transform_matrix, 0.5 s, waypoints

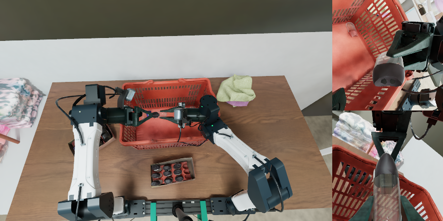R 345 60 305, 7 100 -4, 85 -4 52, 24. L 329 131 342, 25 -84 -48, -45 -54 71, 87. Camera 46 59 916, 46 -2 -89, -3 -100 0
right matrix: -0.517 0.853 0.072 0.345 0.076 -0.038 0.996 0.060 0.853 0.520 -0.045 0.305; gripper: 0.024
left matrix: 0.856 -0.452 0.250 0.329 -0.037 -0.537 -0.843 0.131 0.515 0.713 -0.476 0.342; gripper: 0.087

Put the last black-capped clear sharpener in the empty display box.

right matrix: -0.522 0.850 0.076 0.346 0.076 -0.042 0.996 0.060 0.850 0.526 -0.042 0.306; gripper: 0.020
left matrix: 0.857 -0.463 0.228 0.340 -0.039 -0.499 -0.866 0.099 0.514 0.733 -0.446 0.320; gripper: 0.088
